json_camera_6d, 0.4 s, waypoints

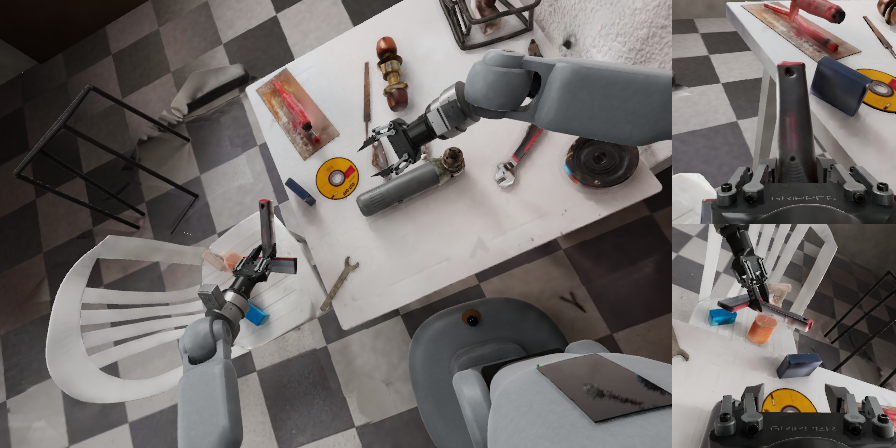R 67 -130 783, -64 28 71, -49 -86 -10, 57. L -182 58 983, 30 -65 70, 92 -1 -40, 36. Camera 947, -23 -21 -95
{"right": {"position": [0.067, -0.130, 0.783], "rotation": [-0.589, 0.416, -0.693, -0.494, -0.864, -0.098], "gripper": 0.057}, "left": {"position": [-0.182, 0.058, 0.983], "rotation": [-0.269, -0.759, -0.593, 0.916, -0.011, -0.402], "gripper": 0.036}}

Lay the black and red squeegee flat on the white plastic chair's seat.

{"right": {"position": [0.069, -0.130, 0.784], "rotation": [-0.592, 0.416, -0.690, -0.497, -0.863, -0.093], "gripper": 0.058}, "left": {"position": [-0.194, 0.137, 1.107], "rotation": [-0.498, -0.775, -0.389, 0.858, -0.373, -0.353], "gripper": 0.000}}
